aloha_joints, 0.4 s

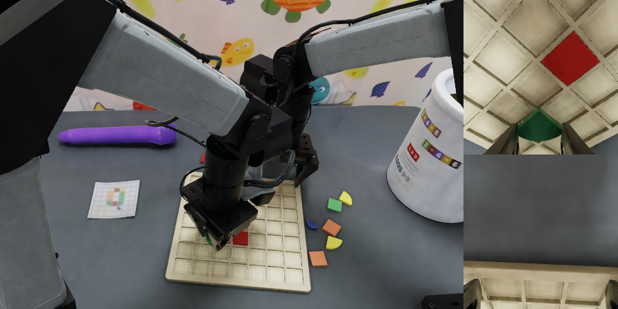R joints 41 125 91 -60 -9 49, 281 -33 22, -15 8 -99, -15 -99 -5, 84. L joints -55 99 58 -54 1 -2, 150 93 34, -6 8 -99, -80 -60 0, 32. Camera -151 123 521, 70 -11 -70, -9 -99 6
[-0.963, 1.735, 1.015, -0.948, 0.009, -0.032, 0.32, 0.710, 2.183, 1.592, -1.043, -0.157, 0.855, 0.86]

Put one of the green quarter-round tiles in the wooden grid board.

[-0.959, 1.799, 1.049, -0.918, 0.012, -0.027, 0.28, 0.701, 2.232, 1.556, -1.033, -0.156, 0.839, 0.85]
